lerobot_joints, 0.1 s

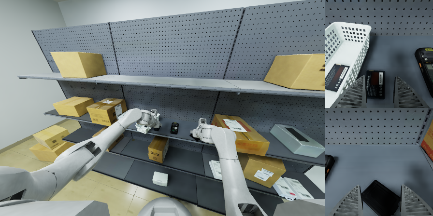R joints -68 2 2 -126 28 -77 -37, 477 -266 54, 73 -18 -66, -23 -97 0, 79. L joints 33 27 38 -94 -72 57 40, 575 66 58, 68 -20 -71, -27 -96 1, 57. Base. Camera -106 26 592, 89 0 -46, 0 -100 0
{"right_j1.pos": -67.9, "right_j2.pos": 1.8, "right_j3.pos": 2.2, "right_j4.pos": -125.7, "right_j5.pos": 28.1, "right_j6.pos": -77.1, "right_j7.pos": -37.3, "right_grip.pos": 66, "left_j1.pos": 33.4, "left_j2.pos": 26.7, "left_j3.pos": 37.6, "left_j4.pos": -94.0, "left_j5.pos": -71.9, "left_j6.pos": 57.0, "left_j7.pos": 40.2, "left_grip.pos": 47, "forward.pos": 0.0, "left.pos": 0.0, "turn_left.pos": 0.0}

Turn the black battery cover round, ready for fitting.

{"right_j1.pos": -68.2, "right_j2.pos": -5.6, "right_j3.pos": 3.7, "right_j4.pos": -126.0, "right_j5.pos": 34.1, "right_j6.pos": -78.1, "right_j7.pos": -32.3, "right_grip.pos": 67, "left_j1.pos": 33.5, "left_j2.pos": 26.7, "left_j3.pos": 37.6, "left_j4.pos": -93.9, "left_j5.pos": -71.8, "left_j6.pos": 56.9, "left_j7.pos": 40.1, "left_grip.pos": 48, "forward.pos": 0.0, "left.pos": 0.0, "turn_left.pos": 0.0}
